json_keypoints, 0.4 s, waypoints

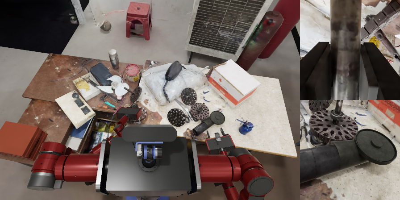R 286 -432 159, 92 0 -38, 12 -95 29, 78. L 496 100 118, 82 -30 -49, 19 95 -25, 16. Camera -141 4 1255, 52 -1 -85, 0 -100 1
{"right": {"points": [174.9, -431.6, 204.7, 279.9, -385.4, 144.5, 291.5, -478.2, 172.9]}, "left": {"points": [397.8, 135.4, 176.8, 499.6, 117.0, 113.3, 492.6, 82.6, 122.4]}}

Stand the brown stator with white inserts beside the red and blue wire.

{"left": {"points": [398.2, 135.5, 175.2, 502.5, 131.1, 107.3, 489.8, 68.2, 124.3]}}
